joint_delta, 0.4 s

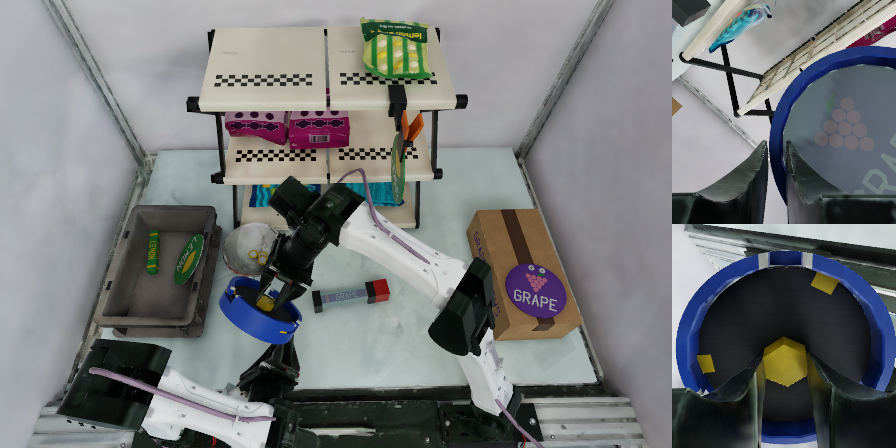R joints 52 122 125 -73 -31 71, 186 131 223, -23 56 -80, -28 -82 -49, 30. L joints -102 85 39 -74 -72 101, 134 103 160, 96 -4 -28, 22 73 64, 11. Camera -129 18 925, 56 -2 -83, -2 -100 1

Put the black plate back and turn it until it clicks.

R501483482507495491470 L500507503491498490489
